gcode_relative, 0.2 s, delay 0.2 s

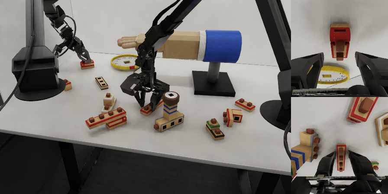R 227 59 28, 1 1 -100, 43 90 1, 41. L 543 427 51, 30 -41 -86, 82 57 1, 55. Camera -451 -73 476, 84 17 -52, 20 -98 0

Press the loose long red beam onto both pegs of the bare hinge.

T1 G91 G1 X0.2 Y-0.5 Z0.1 A0.0 B0.0 C0.0 S41.2
T2 G91 G1 X1.3 Y-1.1 Z-3.9 A0.0 B0.0 C0.0 S56.2
